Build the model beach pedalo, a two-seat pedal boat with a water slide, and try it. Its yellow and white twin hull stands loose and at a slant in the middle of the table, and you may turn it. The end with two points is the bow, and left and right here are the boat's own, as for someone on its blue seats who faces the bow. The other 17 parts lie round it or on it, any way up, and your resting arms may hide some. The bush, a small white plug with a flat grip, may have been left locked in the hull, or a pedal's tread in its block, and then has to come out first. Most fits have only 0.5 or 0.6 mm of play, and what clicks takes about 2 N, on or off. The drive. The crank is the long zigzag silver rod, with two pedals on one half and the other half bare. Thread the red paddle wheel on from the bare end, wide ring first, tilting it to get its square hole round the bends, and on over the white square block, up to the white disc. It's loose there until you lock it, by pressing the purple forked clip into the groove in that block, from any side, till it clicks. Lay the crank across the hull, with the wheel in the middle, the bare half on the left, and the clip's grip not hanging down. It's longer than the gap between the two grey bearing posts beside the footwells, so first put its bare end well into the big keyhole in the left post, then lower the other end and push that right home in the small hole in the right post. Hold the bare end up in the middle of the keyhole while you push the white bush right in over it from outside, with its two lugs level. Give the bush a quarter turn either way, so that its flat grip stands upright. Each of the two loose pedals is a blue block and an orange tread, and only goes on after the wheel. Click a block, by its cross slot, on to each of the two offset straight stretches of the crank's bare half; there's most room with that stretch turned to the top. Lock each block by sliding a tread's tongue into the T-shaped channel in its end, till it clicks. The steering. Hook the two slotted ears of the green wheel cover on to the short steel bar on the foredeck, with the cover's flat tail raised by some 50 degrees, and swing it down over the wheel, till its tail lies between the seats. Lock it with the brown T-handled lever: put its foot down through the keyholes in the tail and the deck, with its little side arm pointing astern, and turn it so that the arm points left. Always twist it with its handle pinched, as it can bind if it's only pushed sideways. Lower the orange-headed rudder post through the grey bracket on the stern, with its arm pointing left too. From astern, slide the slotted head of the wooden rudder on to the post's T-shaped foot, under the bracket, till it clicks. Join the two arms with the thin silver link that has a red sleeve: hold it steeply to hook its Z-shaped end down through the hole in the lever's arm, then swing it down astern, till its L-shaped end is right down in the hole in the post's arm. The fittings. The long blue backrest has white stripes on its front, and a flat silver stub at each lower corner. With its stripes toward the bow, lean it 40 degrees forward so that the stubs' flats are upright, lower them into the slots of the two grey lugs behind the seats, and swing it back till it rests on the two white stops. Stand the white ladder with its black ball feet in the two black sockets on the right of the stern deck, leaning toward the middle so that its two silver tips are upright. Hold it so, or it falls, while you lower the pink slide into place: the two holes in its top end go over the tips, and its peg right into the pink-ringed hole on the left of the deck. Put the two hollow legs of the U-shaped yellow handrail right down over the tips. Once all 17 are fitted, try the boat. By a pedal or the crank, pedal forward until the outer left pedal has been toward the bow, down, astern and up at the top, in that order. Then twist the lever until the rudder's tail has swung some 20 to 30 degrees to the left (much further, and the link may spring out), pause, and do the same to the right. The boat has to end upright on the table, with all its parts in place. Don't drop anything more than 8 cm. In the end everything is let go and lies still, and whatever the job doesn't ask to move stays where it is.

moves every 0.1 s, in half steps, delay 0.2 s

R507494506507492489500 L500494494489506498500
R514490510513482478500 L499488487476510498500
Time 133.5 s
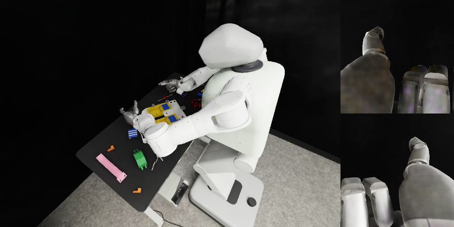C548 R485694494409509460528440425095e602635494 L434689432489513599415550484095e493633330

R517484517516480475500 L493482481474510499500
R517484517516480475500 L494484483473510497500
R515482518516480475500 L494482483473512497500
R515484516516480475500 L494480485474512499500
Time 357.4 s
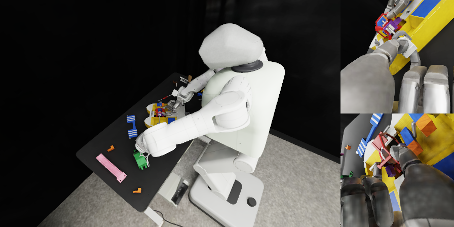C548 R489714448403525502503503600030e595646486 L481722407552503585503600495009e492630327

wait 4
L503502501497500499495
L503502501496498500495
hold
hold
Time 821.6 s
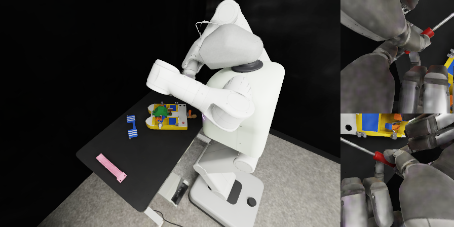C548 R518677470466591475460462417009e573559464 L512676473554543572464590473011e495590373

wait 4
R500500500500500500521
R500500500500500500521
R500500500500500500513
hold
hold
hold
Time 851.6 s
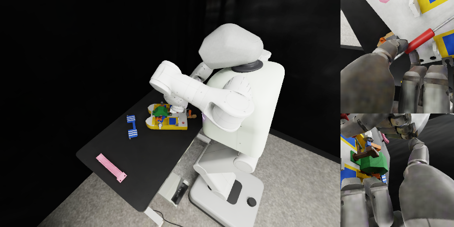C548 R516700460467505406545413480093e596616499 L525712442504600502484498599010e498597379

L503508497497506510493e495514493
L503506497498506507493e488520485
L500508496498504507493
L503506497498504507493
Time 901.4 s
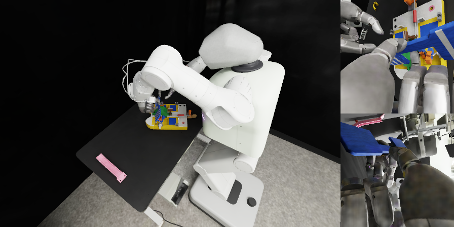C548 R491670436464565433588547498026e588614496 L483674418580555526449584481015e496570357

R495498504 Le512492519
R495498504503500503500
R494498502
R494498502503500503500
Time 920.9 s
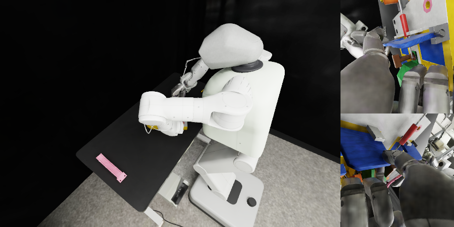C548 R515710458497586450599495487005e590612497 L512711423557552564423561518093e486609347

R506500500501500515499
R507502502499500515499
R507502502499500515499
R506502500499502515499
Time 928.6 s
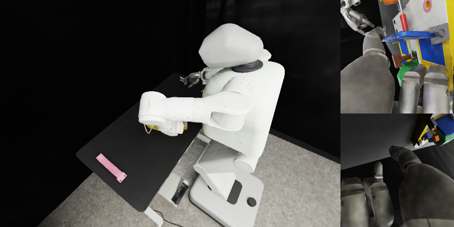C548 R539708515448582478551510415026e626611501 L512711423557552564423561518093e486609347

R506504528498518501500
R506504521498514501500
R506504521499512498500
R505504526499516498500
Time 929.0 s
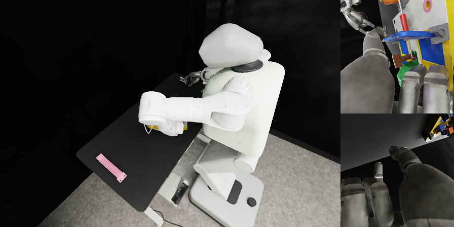C548 R540709520446582483542509410026e627612501 L512711423557552564423561518093e486609347

R506504528497518499500
R505504526497516499500
R504502522500514500500
R504502522500514500500
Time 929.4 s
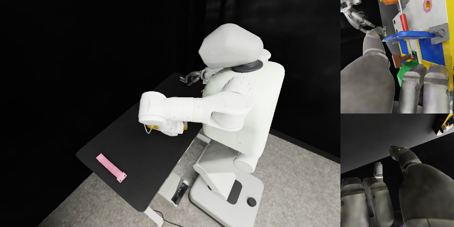C548 R542710526445583489530507405026e626612501 L512711423557552564423561518093e486609347

R507504525497516499500
R505504526497518499500
R505504526497518499500
R504504522500514500500e504510499
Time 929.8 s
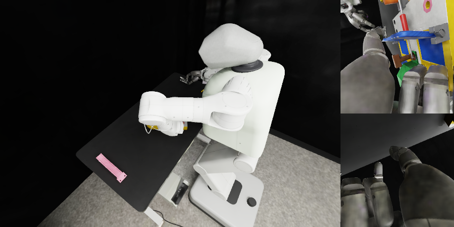C548 R543710531445583494519506402026e626613501 L512711423557552564423561518093e486609347

R506504521500514500500e504510499
R509508524497516499500
R506504528497516499500
R505504526499518498500
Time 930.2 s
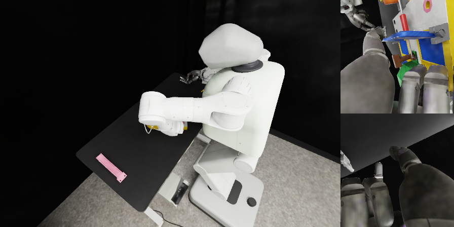C548 R544711536445583500508505400026e625614501 L512711423557552564423561518093e486609347

R503504520499514498500
R503504520498514501500
R505504526497518499500
R505506526497520499500
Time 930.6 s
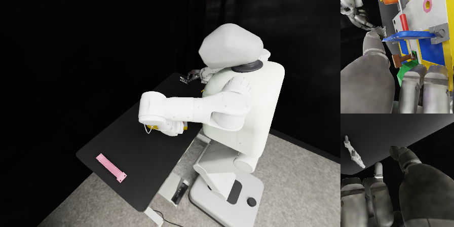C548 R545712541446584505496504400026e623615501 L512711423557552564423561518093e486609347

R504504526497518499500
R503504514499510498500
R501504513500512500500
R501504521500518500500
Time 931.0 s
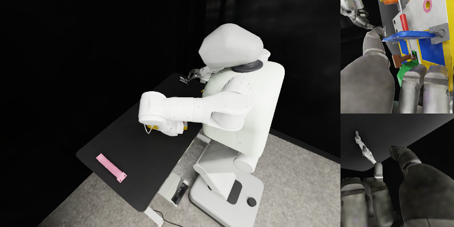C548 R546713546448585510485502401026e621616501 L512711423557552564423561518093e486609347

R500504522497520499500
R501504519497518499500
R500502511500510500500
R499504509500512500500
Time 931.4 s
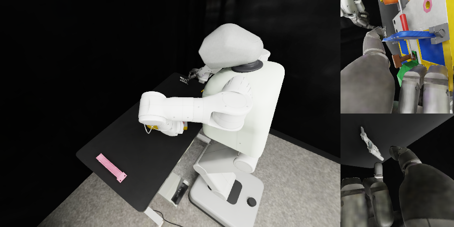C548 R547714551450585516471501404026e618617501 L512711423557552564423561518093e486609347

R499504513497516499500
R496504512497516499500
R496504512497516499500
R497504510500512500500
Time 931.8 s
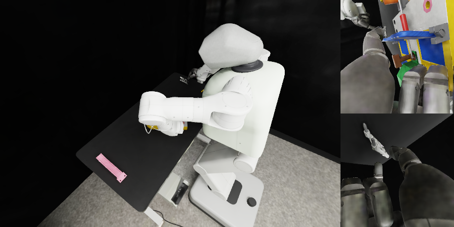C548 R546714553452585520462501408026e615618501 L512711423557552564423561518093e486609347

R497504508500512500500
R497504508497514499500
R494504507497514499500e465494498
R494504507500512500500e463492499
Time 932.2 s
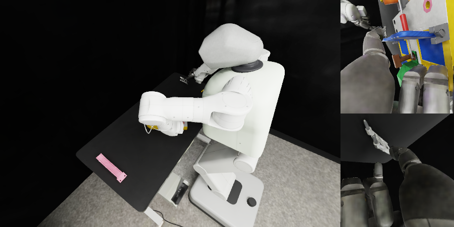C548 R546715555455586524453500412026e611618501 L512711423557552564423561518093e486609347

R489498506500510500500
R495500504499510498500
R497502503500508500500
R495502504500508500500
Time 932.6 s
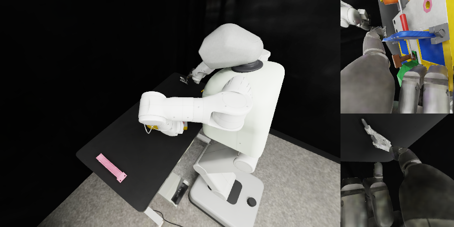C548 R545716556458587527446500416026e605618500 L512711423557552564423561518093e486609347

R497504503497510499500e468492495
R495502504498510501500e462488495
R489498506500508500500
R493502505500508500500
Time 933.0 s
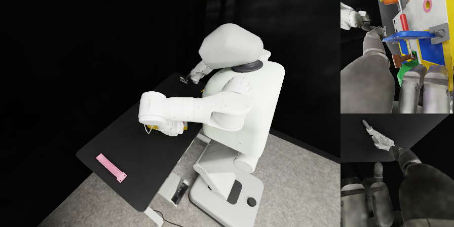C548 R545716557460587529440499420026e601618500 L512711423557552564423561518093e486609347

R495502504500510500500
R497502503499512498500e467496491
R497502503499508498500e465492492
R493498503
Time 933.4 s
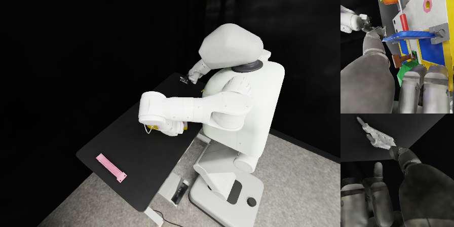C548 R544717558463587532434499425026e597617499 L512711423557552564423561518093e486609347

hold
hold
hold
R496508501500500500489
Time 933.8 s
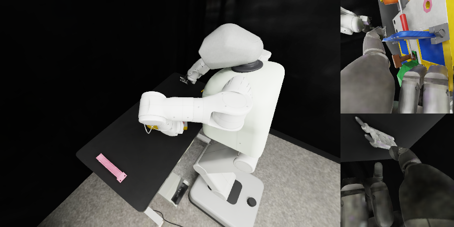C548 R543717559463587532433500426026e593617498 L512711423557552564423561518093e486609347

R495514504500500500489
R495516504500500500495
R495514504e477508490
R494512502e472504489
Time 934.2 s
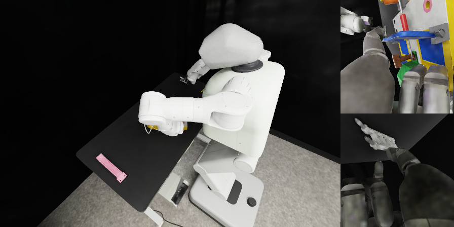C548 R543719560464587533433500426018e591619497 L512711423557552564423561518093e486609347

R491508504
R495510504
R496510501
R496508501
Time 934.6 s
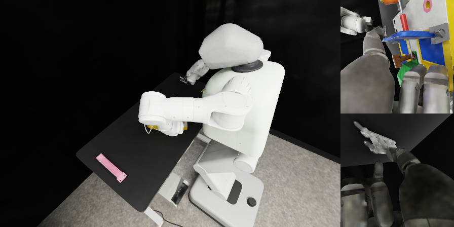C548 R542721561464587533433500426018e588621495 L512711423557552564423561518093e486609347

R496506501e482502492
R496506501e479502491
R492504501
R498506501
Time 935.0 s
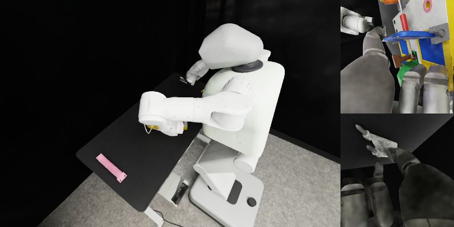C548 R541723561464587533433500426018e586622494 L512711423557552564423561518093e486609347

R498506501
R496506501
R496506501
R498506501e484504491
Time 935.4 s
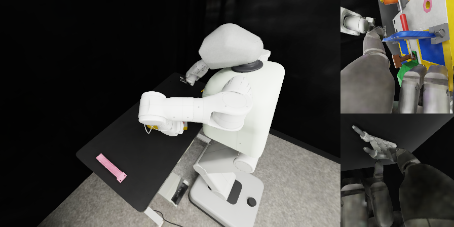C548 R540724562463587533433500426018e584623493 L512711423557552564423561518093e486609347

R498506501e481504490
R493504503
R497506503
R500506500
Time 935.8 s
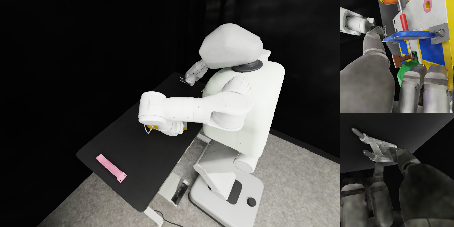C548 R540725562463587533433500426018e583624491 L512711423557552564423561518093e486609347

hold
hold
hold
hold
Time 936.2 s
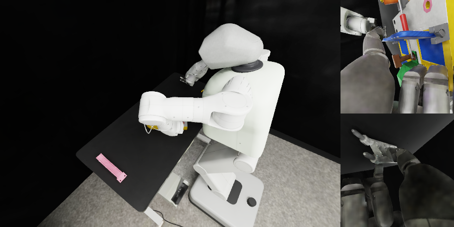C548 R540725562463587533433500426018e582625491 L512711423557552564423561518093e486609347

R500500500501502502483
R500500500501502502483
hold
hold
hold
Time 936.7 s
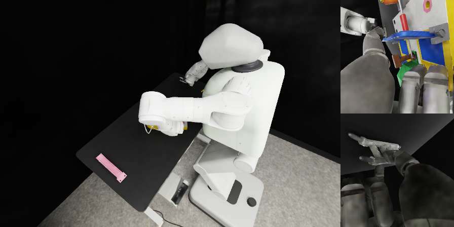C548 R540726562463587533433499426006e582625491 L512711423557552564423561518093e486609347

R500496500
R500492500
R498484501
R499480503
R499476503
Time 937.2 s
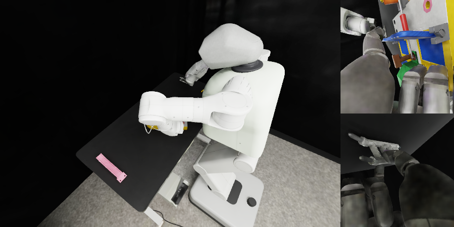C548 R540724562463587533433499426006e583623492 L512711423557552564423561518093e486609347

R501472502
R501482502e489476500
R501494502e487490494
R495498498
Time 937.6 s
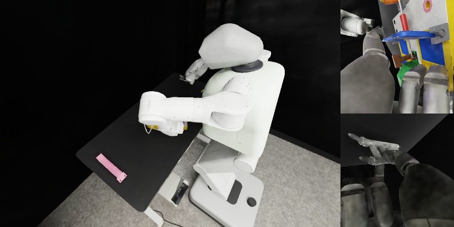C548 R540720562463587533432499426006e583619493 L512711423557552564423561518093e486609347

hold
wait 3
R498498488494504502497
R497496475489510506497
R496492474488514507497
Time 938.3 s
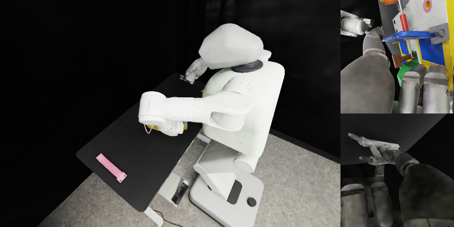C548 R540719562463587533432499427006e581618492 L512711423557552564423561518093e486609347

R498494477488512507497
R498494477488512507497
R499494475488514507497e488474496
R496492474488514507497e483474494
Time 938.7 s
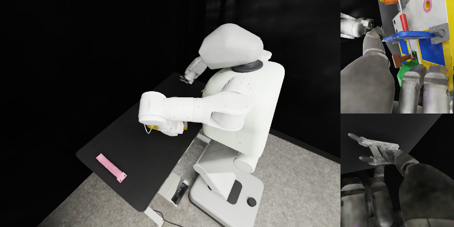C548 R539719555461588527426488434006e582613493 L512711423557552564423561518093e486609347

R493492475489510506497
R497494475489510506497
R497494475488512507497
R497492475488514507497e490478495
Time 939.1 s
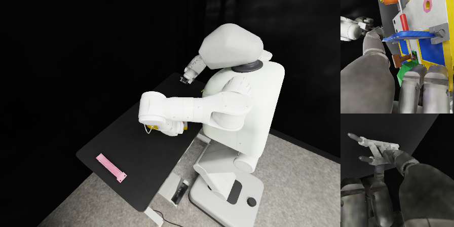C548 R539717550459588523421479443006e580609493 L512711423557552564423561518093e486609347

R498494477489512506497e486478492
R493492475489510506497
R496494474488512507497
R496494474488514507497
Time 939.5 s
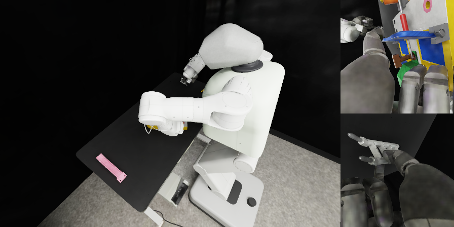C548 R538716544457588519417470453006e580605493 L512711423557552564423561518093e486609347

R500494477488512507497e489480493
R500494477488512507497e486476490
R493492475489512506497
R496494474488512507497
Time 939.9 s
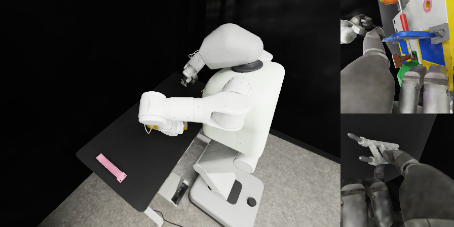C548 R538716539455588515415462463006e580602493 L512711423557552564423561518093e486609347

R497494475489512506497
R497494475489512506497e491482493
R497494475488512507497e488478490
R495492474488512509497
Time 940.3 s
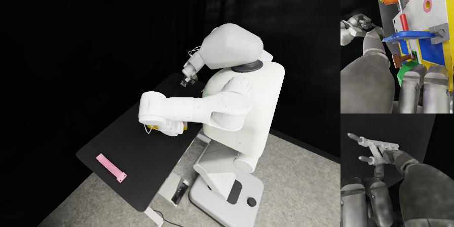C548 R538714534452587512414456474006e581599493 L512711423557552564423561518093e486609347

R497494475488512507497
R498494477489512506497e496484495
R496494474488512507497e491482493
R495492474488512507497
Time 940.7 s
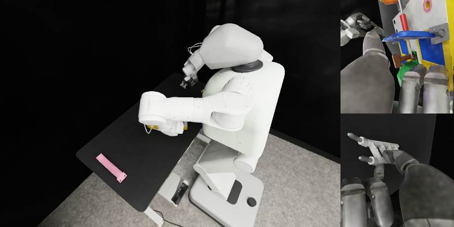C548 R537713528448585508415449489006e581595492 L512711423557552564423561518093e486609347

R497494475489512506497
R499496475489512506497
R499494475488512507497e496486495
R497494475488512507497e493484492
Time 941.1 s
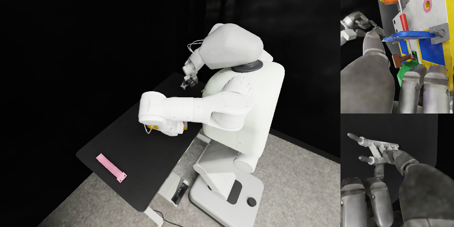C548 R536712523445583506417445499006e581593492 L512711423557552564423561518093e486609347

R495494474489510506497
R497494475488512507497
R497494475488514507497
R498494473488514507497e504490499
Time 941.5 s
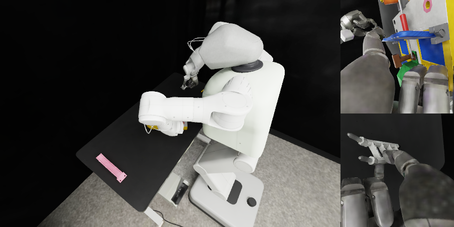C548 R536711517441580504420441513006e581590492 L512711423557552564423561518093e486609347

R497494475488512507497e499488496
R495494476488510507497
R498496473488512507497
R498494473488512507497
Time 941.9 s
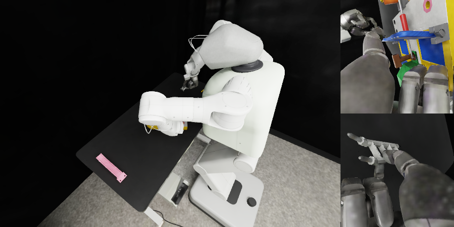C548 R535710511437578502425439526006e583589492 L512711423557552564423561518093e486609347

R497494475489512506497
R497494475488512507497
R497494475488512507497
R496494474488514507497e507494502
